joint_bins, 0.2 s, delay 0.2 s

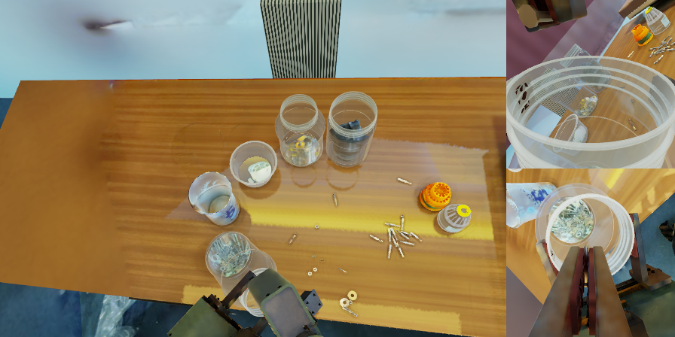R joints 138 -113 30 97 25 -103 -49, 341 43 211, 32 44 -84, -67 -52 -52, 2. L joints -49 -101 142 -117 69 9 16, 354 64 167, 84 -53 -6, -39 -55 -74, 71. Camera 325 -27 800, 36 21 -91, 16 -97 -16

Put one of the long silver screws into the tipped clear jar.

122 127 127 115 121 141 121 0 128 128 128 128 128 128 129 172
